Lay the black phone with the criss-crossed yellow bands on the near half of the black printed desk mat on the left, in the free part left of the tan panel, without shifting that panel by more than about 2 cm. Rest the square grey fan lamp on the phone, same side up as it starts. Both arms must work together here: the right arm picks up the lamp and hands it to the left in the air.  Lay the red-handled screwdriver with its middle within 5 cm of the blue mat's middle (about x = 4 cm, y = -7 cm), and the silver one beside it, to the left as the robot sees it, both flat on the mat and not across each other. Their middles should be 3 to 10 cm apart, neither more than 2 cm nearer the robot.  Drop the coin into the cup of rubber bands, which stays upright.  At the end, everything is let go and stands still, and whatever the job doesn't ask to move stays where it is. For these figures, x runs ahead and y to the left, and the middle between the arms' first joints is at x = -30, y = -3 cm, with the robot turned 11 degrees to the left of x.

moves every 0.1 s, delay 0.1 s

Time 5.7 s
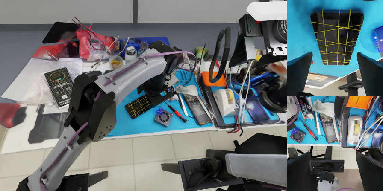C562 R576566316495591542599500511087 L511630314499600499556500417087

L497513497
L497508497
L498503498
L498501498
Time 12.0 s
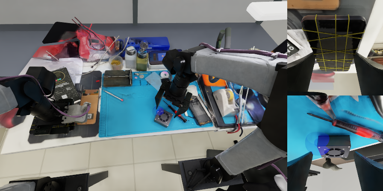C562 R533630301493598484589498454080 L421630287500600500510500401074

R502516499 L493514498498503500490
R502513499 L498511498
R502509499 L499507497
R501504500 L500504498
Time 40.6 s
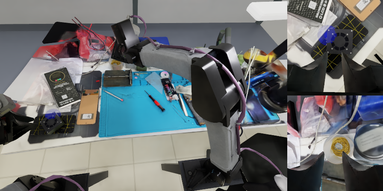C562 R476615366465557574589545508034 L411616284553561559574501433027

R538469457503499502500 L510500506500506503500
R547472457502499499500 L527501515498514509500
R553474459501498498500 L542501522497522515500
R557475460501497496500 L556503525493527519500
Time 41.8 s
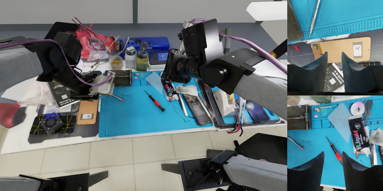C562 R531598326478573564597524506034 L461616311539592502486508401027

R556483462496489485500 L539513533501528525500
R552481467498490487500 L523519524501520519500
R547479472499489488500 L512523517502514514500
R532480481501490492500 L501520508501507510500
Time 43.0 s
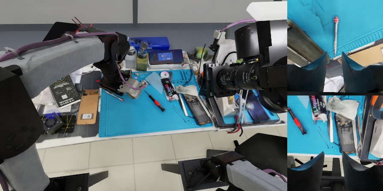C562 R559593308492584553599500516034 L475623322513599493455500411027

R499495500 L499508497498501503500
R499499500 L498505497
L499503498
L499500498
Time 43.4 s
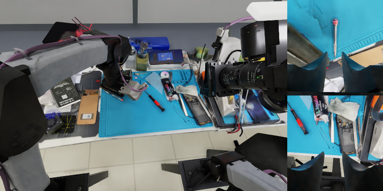C562 R559591308489583554598501518034 L475625322511599492454498411027

L499500498
L499500498
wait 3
L501502500
L502505499
L503512498
L504518499500501499500
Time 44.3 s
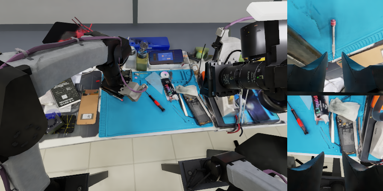C562 R559591308489583554598501518034 L475626321510599491454497411027

L503520500
L502522499
L502517500
L502513500
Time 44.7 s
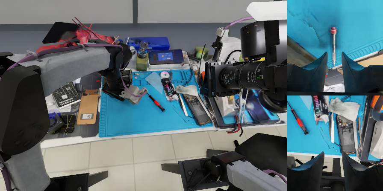C562 R559591308489583554598501518034 L475632321510599492453498412027

L502507501
L502504501
L502503501
L502503501
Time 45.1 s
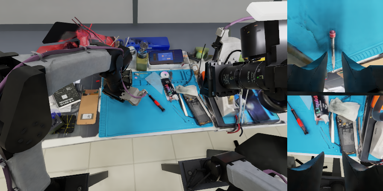C562 R559591308489583554598501518034 L475634320510599491453497412027

L502503501
L502503501
L502502500
L502501500
hold
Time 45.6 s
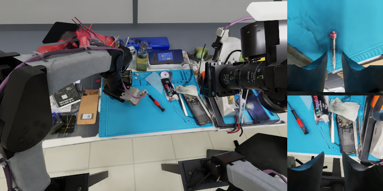C562 R559591308489583554598501518034 L475635321510599492453497412027

hold
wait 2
L501500500500500500473
L501500500500500500473
L501499500501500500490
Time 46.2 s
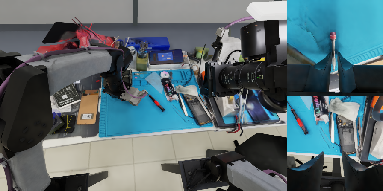C562 R559591308489583554598501518034 L476635321510599491453497412009

L501499500501500500495
L502495502501500499495
L502490504502500499495
L503479506503500498495
L505467509504500498495
L509457509505501498495
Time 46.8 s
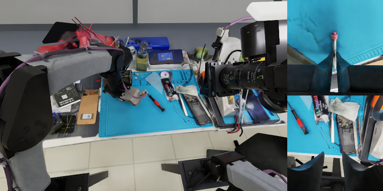C562 R559591308489583554598501518034 L476634321510599491453497412006

L513452508506502497495
L526459503505507498495
L537465500505511498495
L551475496504515498495
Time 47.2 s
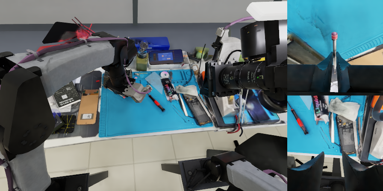C562 R559591308489583554598501518034 L481625321510599491449497414006

L556488491501518499495
L556498489500518501495
L554500490500518501495
L543504494501514500495
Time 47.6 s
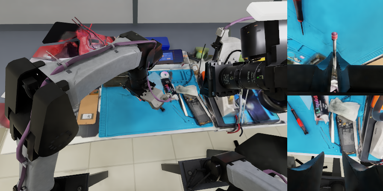C562 R559591308489583554598501518034 L501622316508599489433497426006

L532508498501511499495
L515514501501506499495
L507518504501503499495
L501517503
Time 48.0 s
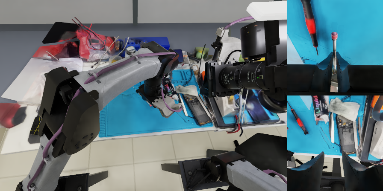C562 R559591308489583554598501518034 L511627314507599488425498434006

L497519499
L496517499
L497515499
L497511499
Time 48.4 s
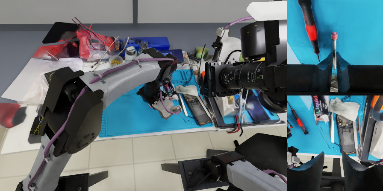C562 R559591308489583554598501518034 L512632315508599489424499435006

L497508499
L497505499
L497503500
L497502500
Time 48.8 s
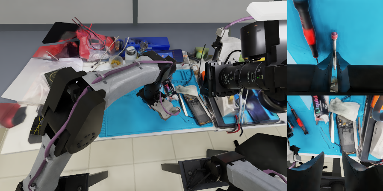C562 R559591308489583554598501518034 L512634315508599488424498435006

L498502500
L498502500
L498502500
L498501500
L498500500
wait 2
L499500501500500500521
L499499501500500500521
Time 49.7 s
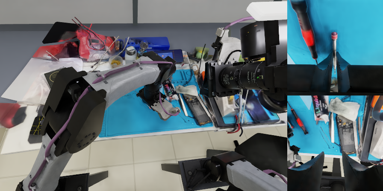C562 R559592308489583554598501518034 L511635314507599488424498435008

L499499501500500500516
L500498501
L502491502501500499500
L504484505503500498500
L505470506503499497500
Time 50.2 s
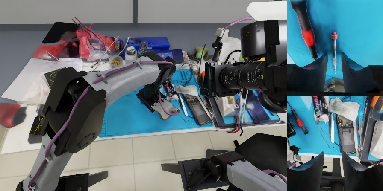C562 R559592308489583554598501518034 L511635314507599488424497435026

L507457508504499496500
L501449508505498495500
L493449504505496496500
L472452497504491496500
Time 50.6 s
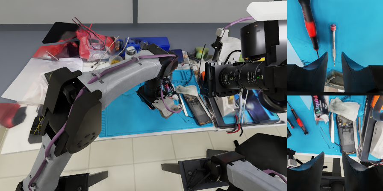C562 R559592308489583554598501518034 L511628313506599486424495436026

L457450496505487494500
L438455491504482495500
L432463488504480496500
L430469484502479497500
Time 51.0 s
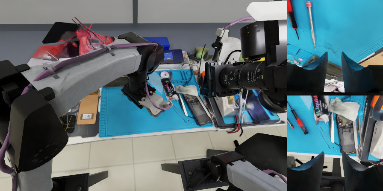C562 R559592308489583554598501518034 L495618310508599487432496427026

L431472483502480497500
L432472484503480496500
L432473483503480497500
L436475484503481497500
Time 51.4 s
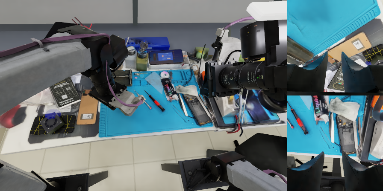C562 R559592308489583554598501518034 L470611303511599488449496414026

L439478483502483497500
L455482486502488498500
L470485491502493498500
L486489495502498498500
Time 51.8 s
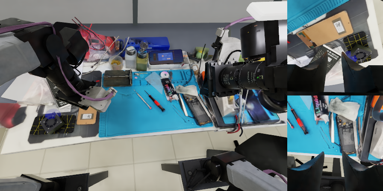C562 R559592308489583554598501518034 L451606299514599491466496406026

L493492497
L498492497
L498492497
L498492497
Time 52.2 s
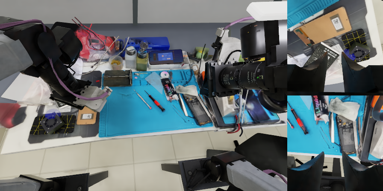C562 R559592308489583554598501518034 L449606298515598491466496406026

L498492497
L498493498
L499496499
hold
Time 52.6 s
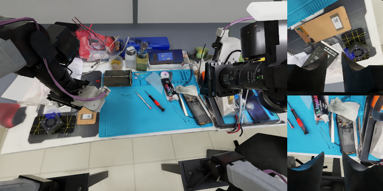C562 R559592308489583554598501518034 L449604298516598493467498406026

hold
hold
hold
hold
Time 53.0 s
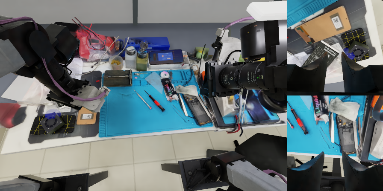C562 R559592308489583554598501518034 L449604298516598493467498406026

hold
hold
hold
hold
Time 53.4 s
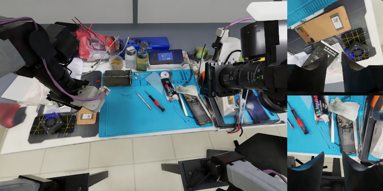C562 R559592308489583554598501518034 L449604298516598493467498406026

hold
hold
hold
hold
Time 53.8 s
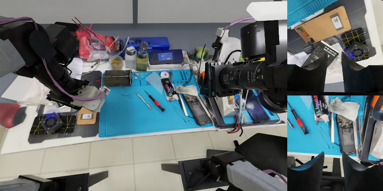C562 R559592308489583554598501518034 L449604298516598493467498406026

done
